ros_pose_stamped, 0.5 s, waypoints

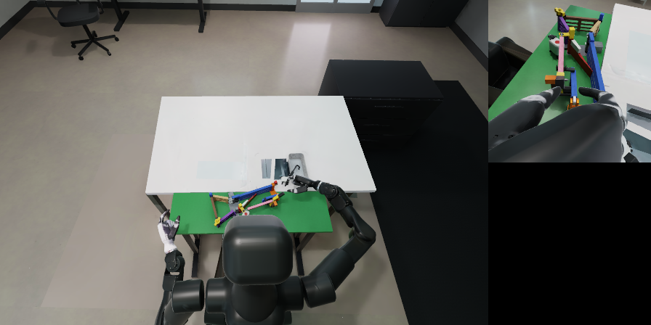R 484 -211 150, -19 82 -54, 96 28 9, 23, tips 2 91 166, 2 134 185, -10 96 122, -27 101 119, -48 106 117. L 360 342 168, 77 -49 41, 55 83 -3, 53, tips -5 91 166, -4 160 173, 7 110 114, 24 113 115, 42 111 114. Camera -88 40 1249, 56 -3 -83, -4 -100 1
right_pose: {position: {x: 0.4838, y: -0.2114, z: 0.1505}, orientation: {x: -0.511, y: -0.713, z: -0.318, w: 0.360}}
right_gripper: {position: 0.0232}
right_thumb: {thumb_x: 0.0025, thumb_y: 0.0912, thumb_z: 0.1664}
right_index: {index_x: 0.0016, index_y: 0.1342, index_z: 0.1848}
right_middle: {middle_x: -0.0104, middle_y: 0.0959, middle_z: 0.1216}
right_ring: {ring_x: -0.0273, ring_y: 0.1012, ring_z: 0.1193}
right_little: {little_x: -0.0478, little_y: 0.1059, little_z: 0.1175}
left_pose: {position: {x: 0.3604, y: 0.3419, z: 0.1680}, orientation: {x: 0.145, y: 0.524, z: -0.249, w: 0.801}}
left_gripper: {position: 0.0531}
left_thumb: {thumb_x: -0.0052, thumb_y: 0.0912, thumb_z: 0.1661}
left_index: {index_x: -0.0037, index_y: 0.1597, index_z: 0.1732}
left_middle: {middle_x: 0.0066, middle_y: 0.1097, middle_z: 0.1142}
left_ring: {ring_x: 0.0243, ring_y: 0.1125, ring_z: 0.1154}
left_little: {little_x: 0.0423, little_y: 0.1106, little_z: 0.1136}

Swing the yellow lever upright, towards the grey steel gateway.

right_pose: {position: {x: 0.4655, y: -0.1972, z: 0.1361}, orientation: {x: -0.515, y: -0.656, z: -0.342, w: 0.432}}
right_gripper: {position: 0.0288}
right_thumb: {thumb_x: 0.0025, thumb_y: 0.0917, thumb_z: 0.1662}
right_index: {index_x: 0.0016, index_y: 0.1336, index_z: 0.1847}
left_pose: {position: {x: 0.3603, y: 0.3419, z: 0.1678}, orientation: {x: 0.145, y: 0.524, z: -0.249, w: 0.801}}
left_gripper: {position: 0.0566}
left_thumb: {thumb_x: -0.0051, thumb_y: 0.0915, thumb_z: 0.1660}
left_index: {index_x: -0.0037, index_y: 0.1594, index_z: 0.1732}
